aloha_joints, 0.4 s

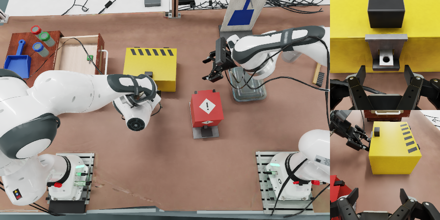R joints -41 31 76 -138 44 170 -102, 455 -149 171, 7 70 -71, 99 -10 0, 88. L joints -60 21 8 -134 105 148 -148, 407 128 75, 74 -6 -67, -8 -100 0, 70. Camera -39 5 1038, 32 4 -95, -1 -100 -5
[-1.050, 0.374, 0.143, -2.342, 1.828, 2.591, -2.584, 0.79, -0.715, 0.534, 1.325, -2.415, 0.770, 2.970, -1.773, 1.00]

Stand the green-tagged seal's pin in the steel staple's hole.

[-1.047, 0.354, 0.139, -2.355, 1.817, 2.594, -2.571, 0.80, -0.715, 0.534, 1.325, -2.415, 0.770, 2.970, -1.773, 0.99]
